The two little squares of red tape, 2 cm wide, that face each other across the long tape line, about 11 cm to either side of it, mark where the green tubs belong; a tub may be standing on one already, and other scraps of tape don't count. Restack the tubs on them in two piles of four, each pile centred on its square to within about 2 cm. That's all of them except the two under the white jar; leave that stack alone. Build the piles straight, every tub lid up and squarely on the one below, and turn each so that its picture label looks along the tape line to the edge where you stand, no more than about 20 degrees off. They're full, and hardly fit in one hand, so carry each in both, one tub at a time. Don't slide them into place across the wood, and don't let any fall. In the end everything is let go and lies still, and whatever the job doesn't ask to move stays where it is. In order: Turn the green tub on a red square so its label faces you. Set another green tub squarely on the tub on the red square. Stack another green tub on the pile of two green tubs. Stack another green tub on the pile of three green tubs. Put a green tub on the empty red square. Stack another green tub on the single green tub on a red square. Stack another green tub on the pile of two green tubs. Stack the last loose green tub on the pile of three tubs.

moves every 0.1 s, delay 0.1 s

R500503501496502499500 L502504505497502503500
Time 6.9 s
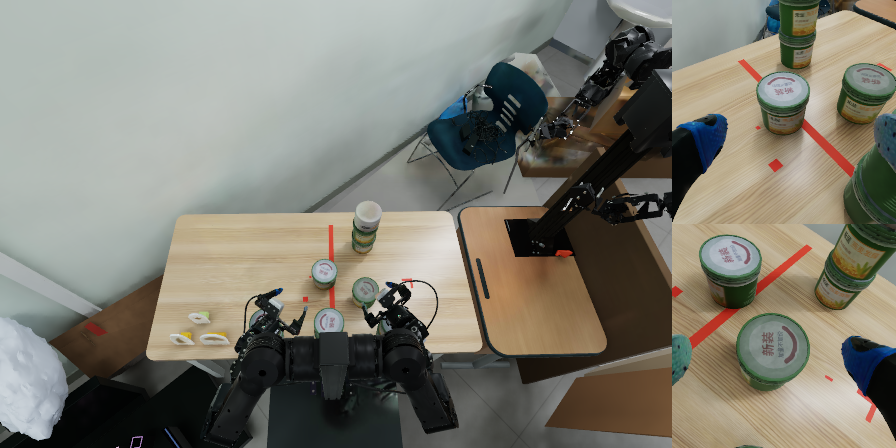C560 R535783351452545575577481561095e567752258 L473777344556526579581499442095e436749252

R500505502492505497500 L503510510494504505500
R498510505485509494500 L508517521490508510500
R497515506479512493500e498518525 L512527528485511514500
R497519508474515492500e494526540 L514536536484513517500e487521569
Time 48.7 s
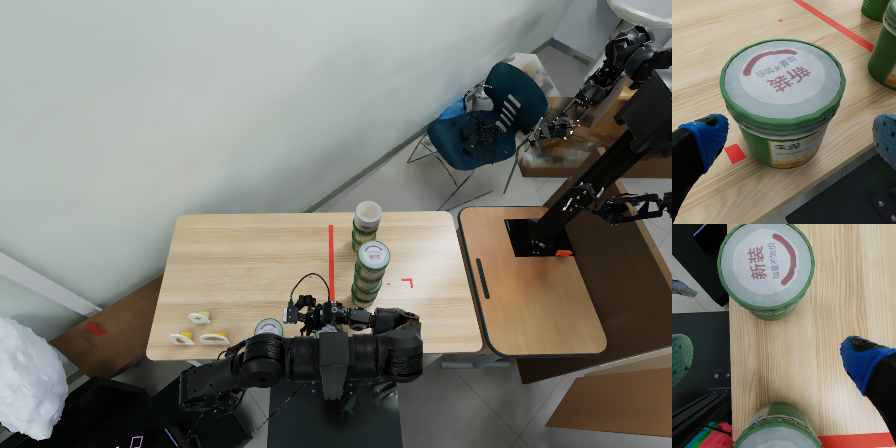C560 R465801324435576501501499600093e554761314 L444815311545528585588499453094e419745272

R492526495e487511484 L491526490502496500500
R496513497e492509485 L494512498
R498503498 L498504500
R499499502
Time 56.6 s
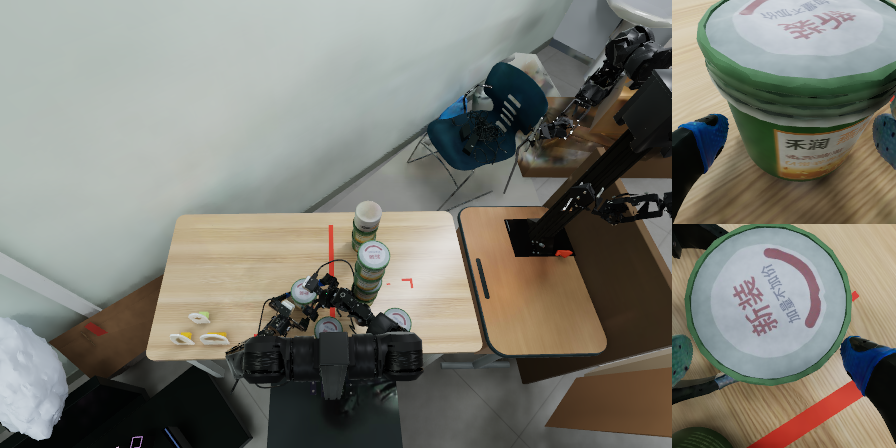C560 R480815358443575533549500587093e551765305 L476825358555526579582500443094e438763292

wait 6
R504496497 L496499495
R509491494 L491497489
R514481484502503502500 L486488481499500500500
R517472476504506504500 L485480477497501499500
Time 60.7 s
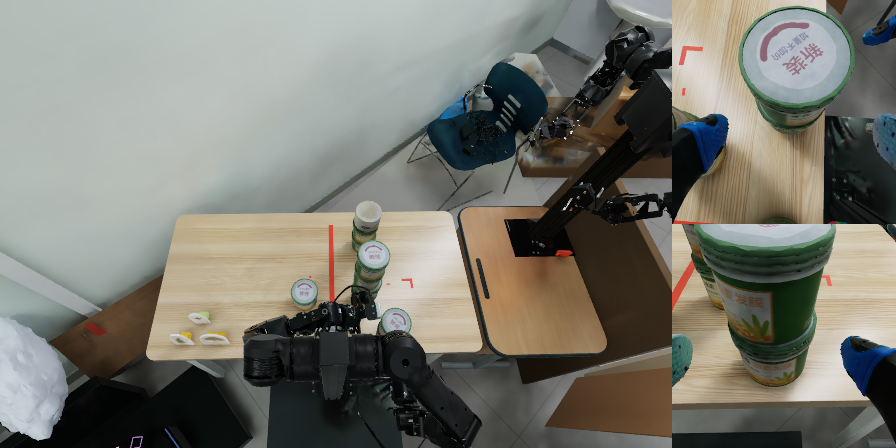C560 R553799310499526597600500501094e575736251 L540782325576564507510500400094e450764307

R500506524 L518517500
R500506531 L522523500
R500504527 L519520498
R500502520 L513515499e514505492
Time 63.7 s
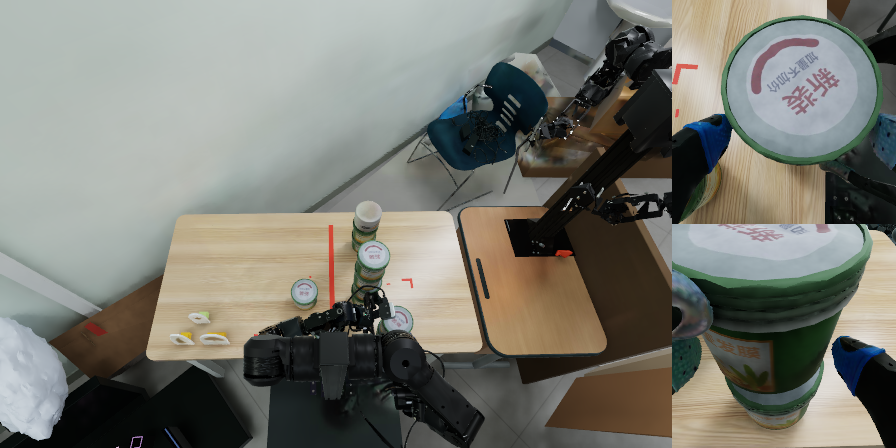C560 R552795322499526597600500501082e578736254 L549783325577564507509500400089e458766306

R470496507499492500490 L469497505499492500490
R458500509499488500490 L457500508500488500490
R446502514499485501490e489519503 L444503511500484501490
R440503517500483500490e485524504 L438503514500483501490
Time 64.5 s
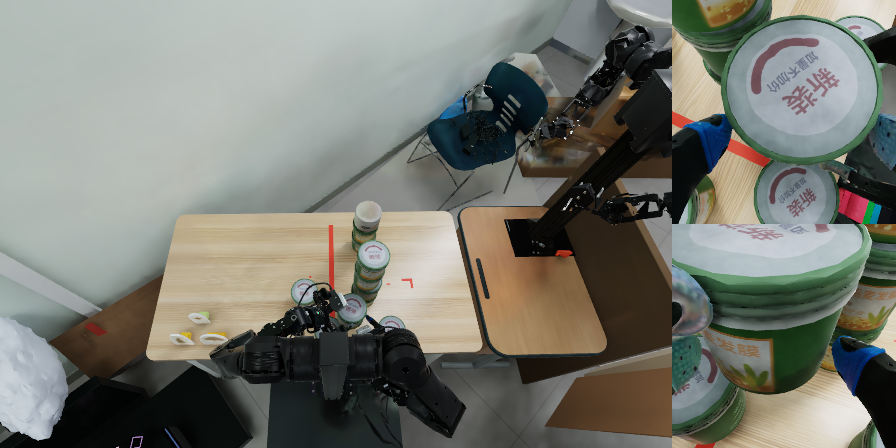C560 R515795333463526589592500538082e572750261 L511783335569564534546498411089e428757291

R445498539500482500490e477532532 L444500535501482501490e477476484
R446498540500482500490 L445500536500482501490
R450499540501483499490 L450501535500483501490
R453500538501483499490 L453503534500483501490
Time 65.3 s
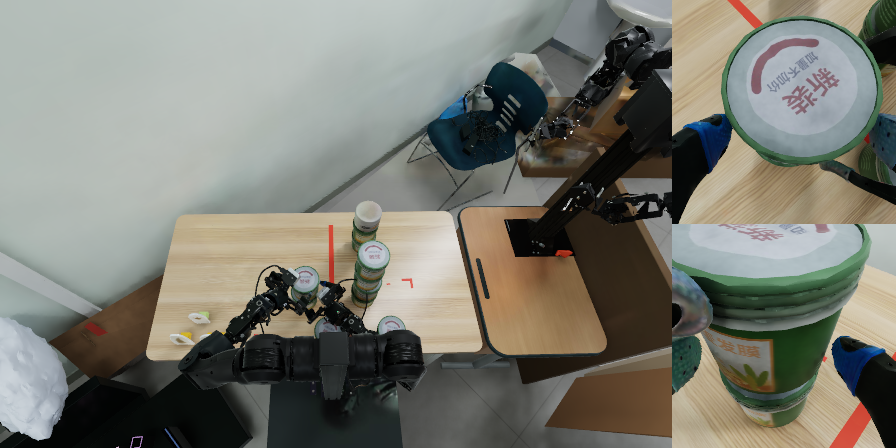C560 R480797358431525568570501572082e555767286 L476786357549564559577500436089e417744284

R498518501 L499517500
R498516500 L499516499
R498509500500500499514 L499509499500500500514
R498504500500499499513 L500504499500500500507
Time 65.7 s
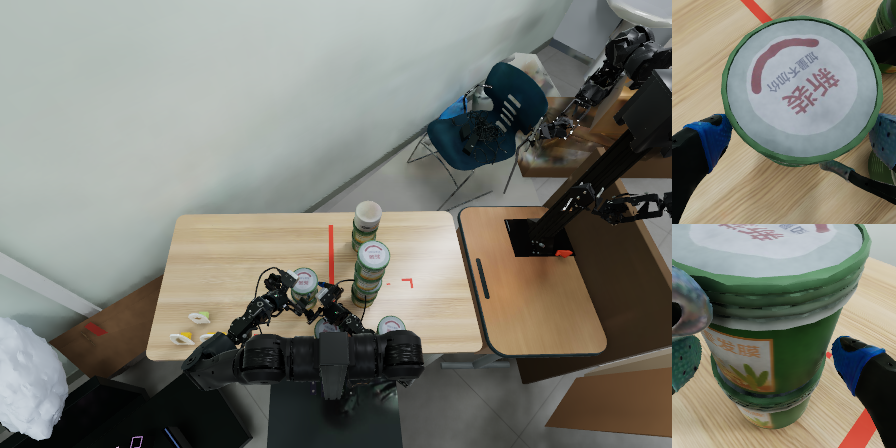C560 R479802359430524567569500572083e553768289 L475791358549564560578499437089e418746284

R498504498499499498510 L499504498499500500505
R498508495497498497500 L500503499
R497510494497498497500 L500502499
R498510494497498497500 L500502498
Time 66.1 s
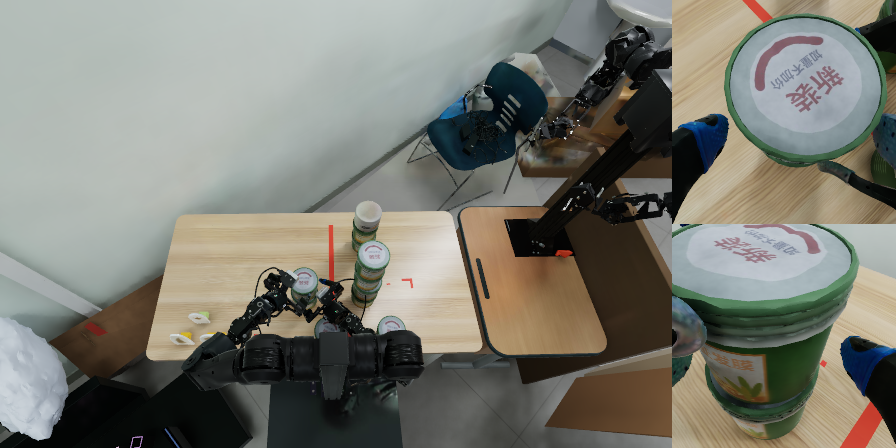C560 R479800360430521569570500571093e553768289 L475791358548564560578500438094e418746284

R497507495497498498500 L500502498
R498505496498499498500 L500502499
R498503497
R499502499
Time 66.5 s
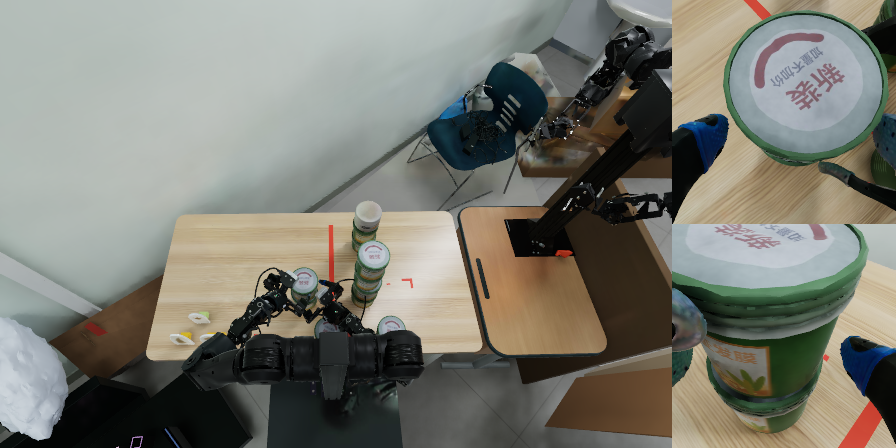C560 R479802359430524568570500572093e553768289 L474792358548564560578499438094e418746283

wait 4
R505498495 L497495496
R509497491 L494491492
R517496485 L496484489501502502500
R524496482500502499500 L500479488502505503500
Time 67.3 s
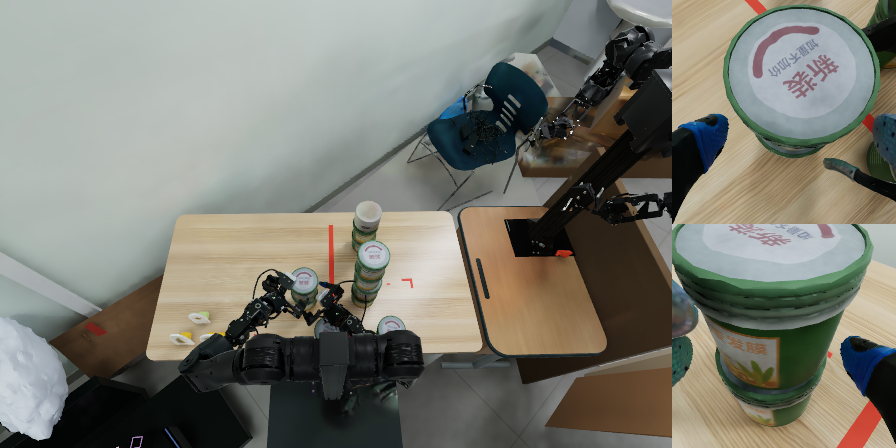C560 R480801356430524567569500573093e555767287 L473790356549564559578499437094e416743282

R533496478500504498500 L511477487503509503500
R538495475501504497500 L519478486503512504500
R547495470501505497500 L530484484502515504500
R553495468501505497500 L537490483502516504500
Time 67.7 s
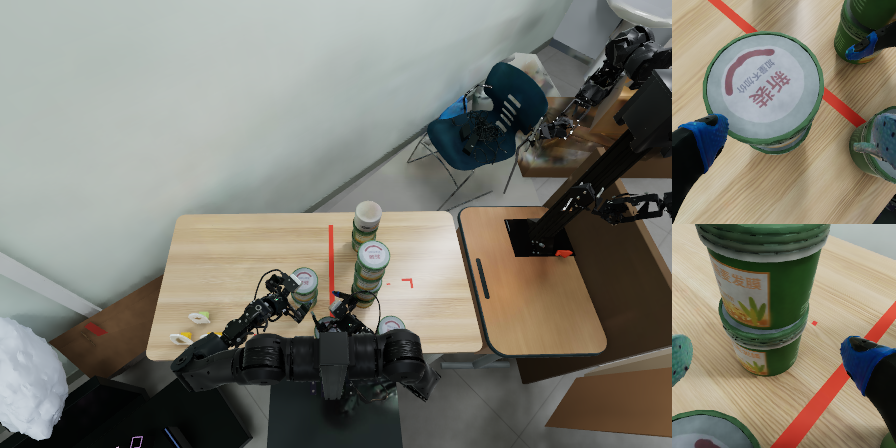C560 R494800347433527570572497570093e566761278 L479782350553566554569504427094e415740283

R557497468500505496500 L543498481501516503500
R558497470500505496500 L544501481501515502500
R559498471499504497500 L544508481499514502500
R560499470499504496500 L544512481498513502500
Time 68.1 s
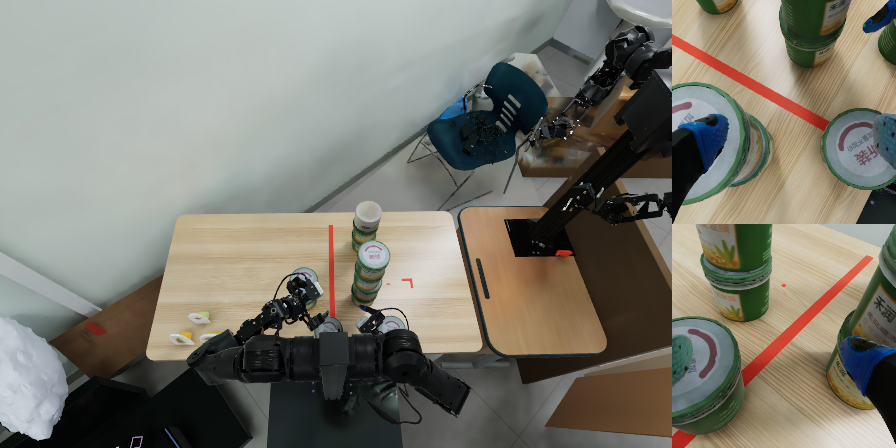C560 R519799334440530574577495564093e580746269 L498782342561568540549508413094e422751289

R560501471499504496500e518462490 L544518480497511502500
R559505471498504496500e513468493 L543523479496510502500
R559511471497504496500 L544527478496510502500
R557515472497503496500 L544529479496510503500e539522504
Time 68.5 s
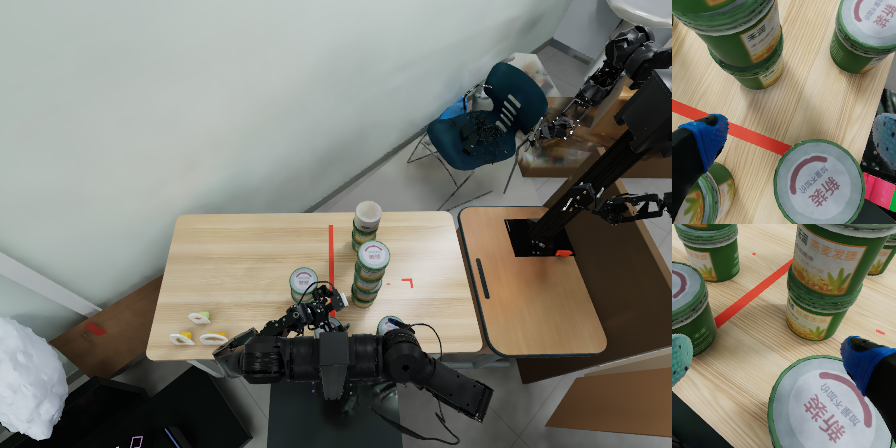C560 R540800325446533577580492560093e587735266 L514789335564571529536505407094e433760293

R547522477496502498500 L539528480496509503500e537518502
R539527482495501499500 L535526482496507503500
R527533488495501501500 L531525483496506503500
R518538490495501502500 L531523484497507503500
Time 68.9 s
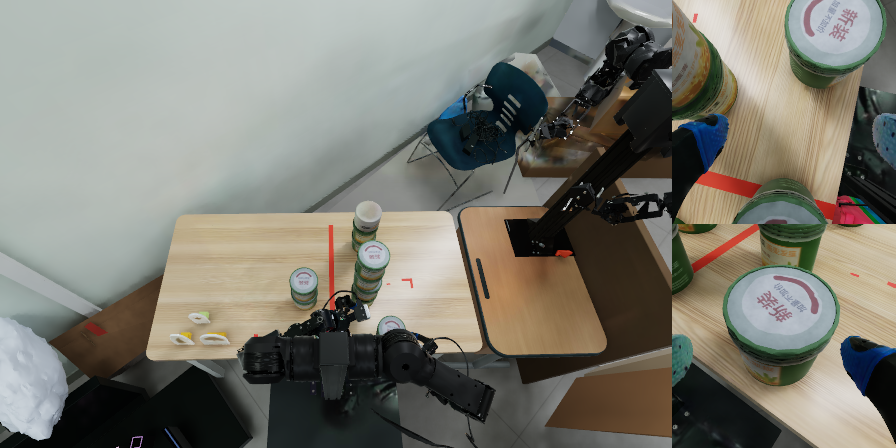C560 R558810316448539576581495558093e586735266 L530800328565574518525501403094e447767295

R511531494496501502500 L522517489498505503500
R508522498 L515512493499503502500
R505510501 L506506498
R502503501 L501503500
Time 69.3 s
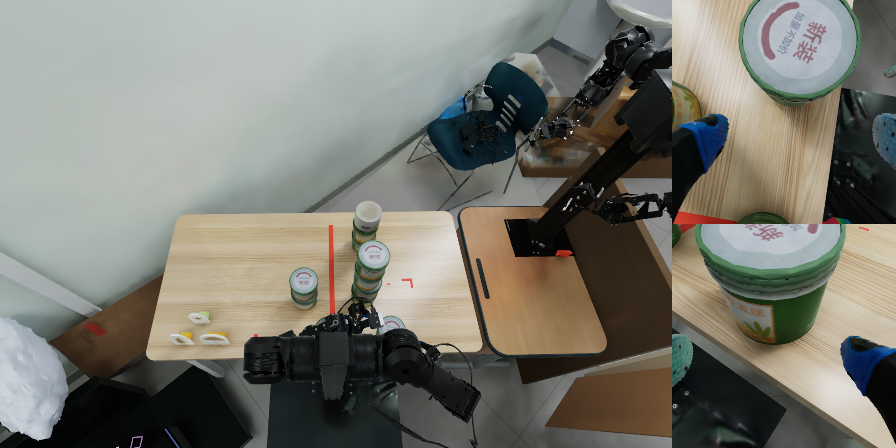C560 R561821313447542574581499558093e582744267 L538806323564576511519499402094e455768297

R501499501
R500498501
R500498502
R499498502
R500498501
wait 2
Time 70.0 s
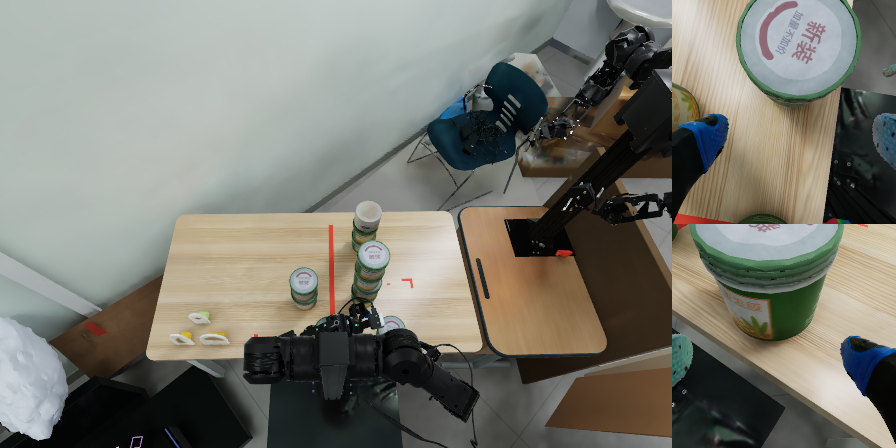C560 R562821313448541574582499558093e581745268 L539806323563576511519499402094e455768297

hold
R496503506 L506504501
R492505512499500500500 L512509501
R487509521 L520515501
R482511525 L523520502
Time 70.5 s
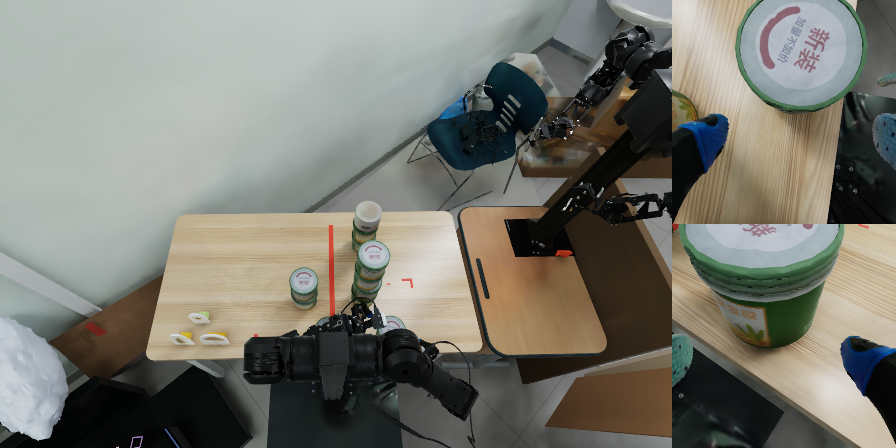C560 R560823318448542574582499558093e580747269 L543809324564576512518500402094e459768297

R484510522 L519517501
R488508515 L513513501
R495505506499500500467 L507507501500500501472
R498503501499500500467 L502502500500500500472
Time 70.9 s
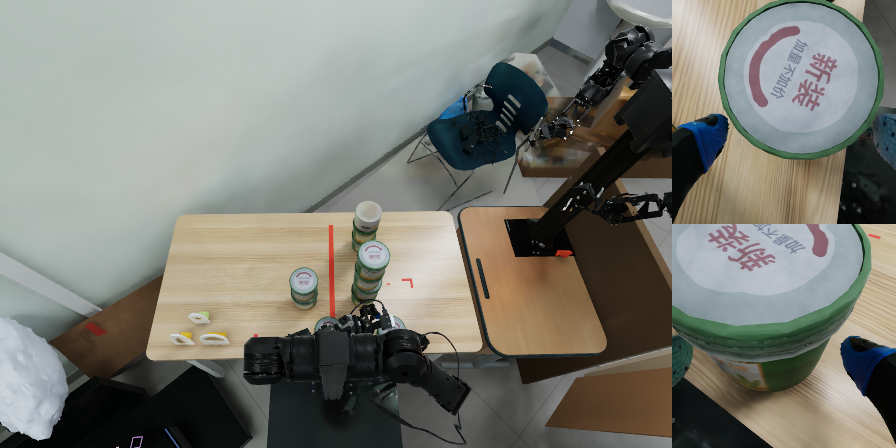C560 R555825324447541575582500558089e578750271 L549814325563576511518499402091e465768299

R500502499499500500477 L501500500500500500480
R500502499499500500477 L501500500500500500480
R500502499499500499477 L500500500500500500480
R500502499
R500502499
R501495499 L500493500
R501488499 L500485500
R500481500 L501480500
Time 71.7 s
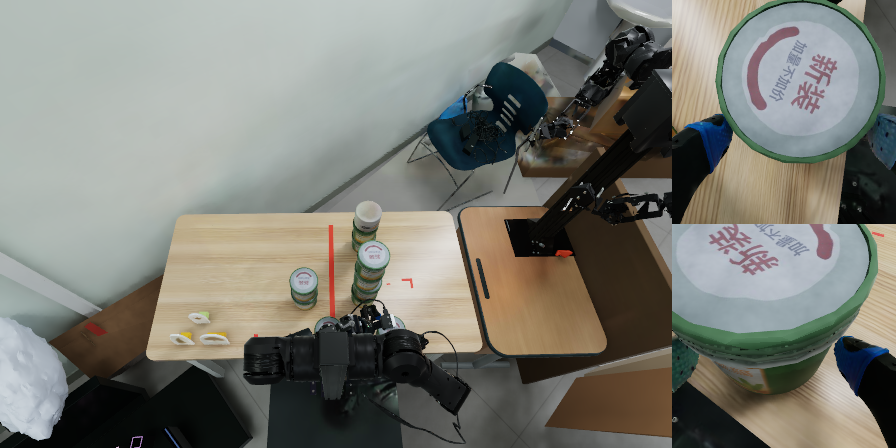C560 R554825324447543573581501558085e579749270 L548814325562578511518499402087e465768299

R502477502 L503476502
R502483503 L503483503
R502491503 L503490504
R501495503 L502494503
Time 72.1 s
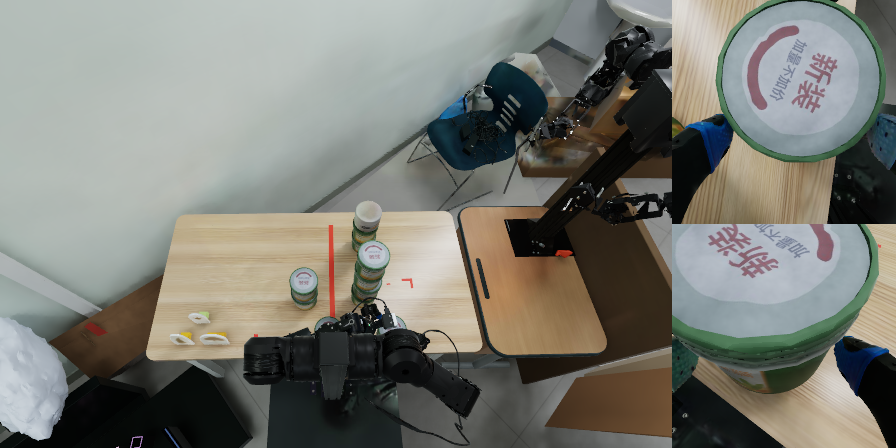C560 R554820323447544573581501558085e582744269 L548809324561578510517499402087e465768299

R501495503 L502495503
R501495503 L502495504
R502495503 L502495503
R502496503 L502495503
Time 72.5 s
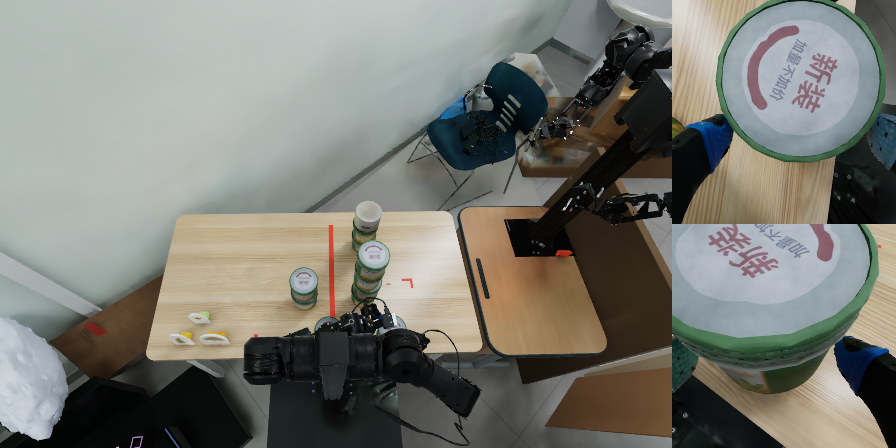C560 R554820323447544573581501558085e582744269 L548809324562578510517499402087e465768299

R501497502 L501497502
L501498502
L501499501
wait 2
R495493501 L496493501
R491487501 L491486502
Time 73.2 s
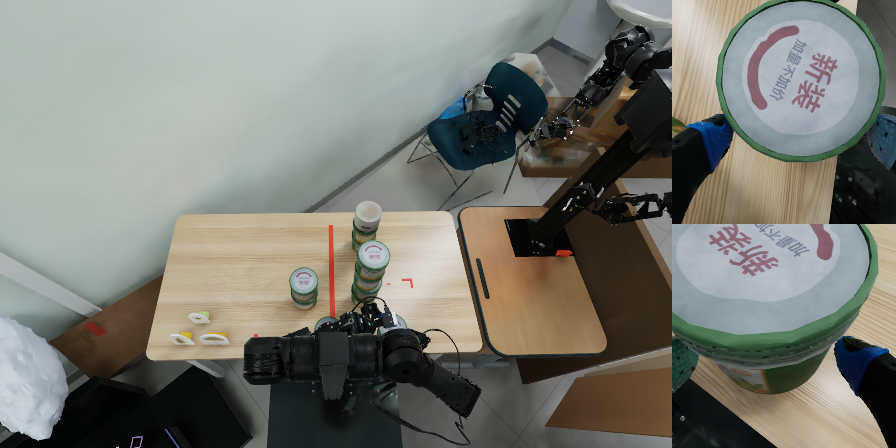C560 R554818324447543574581500558085e583743269 L548808325562577511518500402086e464768299

R477477503500499501490 L478476504500498500490
R467471505500498501490 L468470505
R456464508500497500490 L457463508500497499490
R450461510500497500490 L451461510501496499490
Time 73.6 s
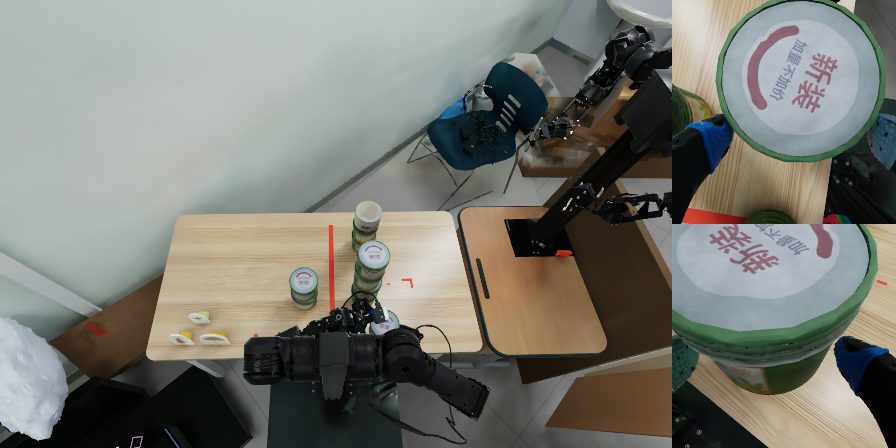C560 R544809325446542573580500560085e586737268 L538798326562578511520499402086e456768299

R447459514500497501490 L448459513501496499490
R447460516500497501490 L448460515501497500490
R449460522500496501490 L450460521502497500490
R451461527501496500490 L451461526503496500490
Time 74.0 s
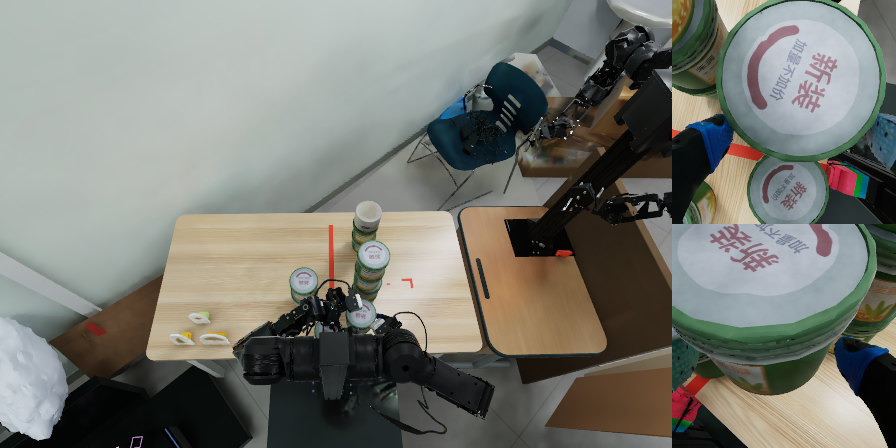C560 R523793330442542570577501564085e587736268 L517783331562577514525497403086e441763299

R451461531501495500490e481537507 L452462529503495500490e458466514
R451463532501494501490 L452463530503494500490e457460512
R451466534502494501490 L451467533503494501490
R450469535502494500490 L449471534502493501490
